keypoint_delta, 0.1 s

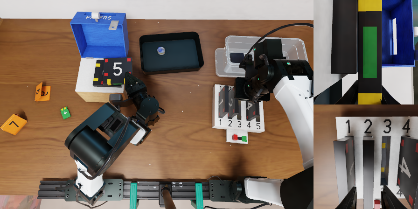R 288 631 250, 2 98 18, 99 0 -11, 24. L -103 647 329, -46 0 89, 0 -100 0, 14. Camera 786, 0 95 32, 100 0 0

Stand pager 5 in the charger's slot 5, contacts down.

R500500500504500499495500500 L500500500500509500500491500
